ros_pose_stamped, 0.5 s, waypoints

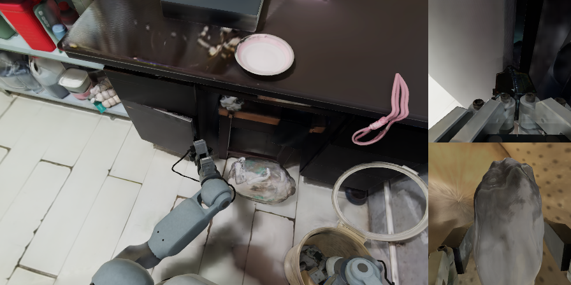R 304 -267 95, 12 25 -96, 44 85 28, 63. L 521 336 354, 71 62 -34, 66 -75 1, 0. Camera 111 81 1195, 44 18 -88, 39 -92 0
right_pose: {position: {x: 0.3040, y: -0.2674, z: 0.0952}, orientation: {x: 0.234, y: 0.962, z: 0.138, w: 0.030}}
right_gripper: {position: 0.0627}
left_pose: {position: {x: 0.5206, y: 0.3363, z: 0.3536}, orientation: {x: -0.766, y: -0.289, z: -0.538, w: 0.200}}
left_gripper: {position: 0.0000}

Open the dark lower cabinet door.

right_pose: {position: {x: 0.3040, y: -0.2689, z: 0.1253}, orientation: {x: 0.234, y: 0.962, z: 0.138, w: 0.030}}
right_gripper: {position: 0.0875}
left_pose: {position: {x: 0.5044, y: 0.3265, z: 0.3549}, orientation: {x: -0.762, y: -0.299, z: -0.536, w: 0.207}}
